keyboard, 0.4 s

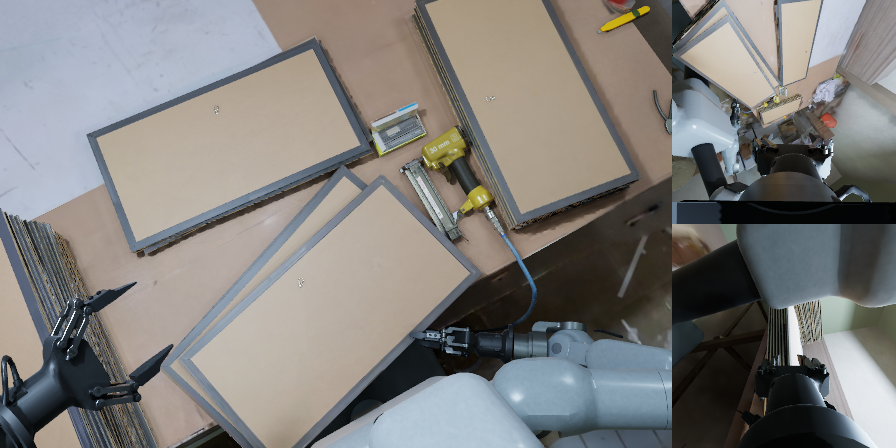R 166 1272 66, -97 22 11, -20 -96 20, 46. L -215 720 62, 59 52 62, -39 -49 78, 89. Camera 1363, 0 97 23, 100 0 0

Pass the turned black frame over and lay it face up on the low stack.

R> a22 f2 w11 i10 e3 j8 x1
